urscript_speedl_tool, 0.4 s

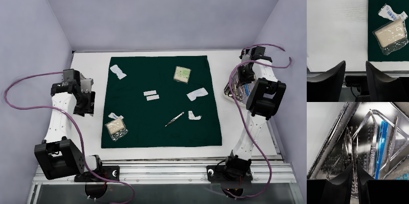R 490 924 644, 1 94 35, 100 -1 -1, 8. L -306 811 401, 0 96 28, 100 0 1, 38. Camera 963, 0 87 49, 100 0 0

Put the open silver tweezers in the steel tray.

speedl(in_tool([-0.003, 0.000, 0.005, -0.01, 0.00, 0.01]), a=5) # right
rq_move(194) # right
speedl(in_tool([0.000, 0.000, 0.000, 0.00, 0.00, 0.00]), a=5) # left
rq_move(142) # left
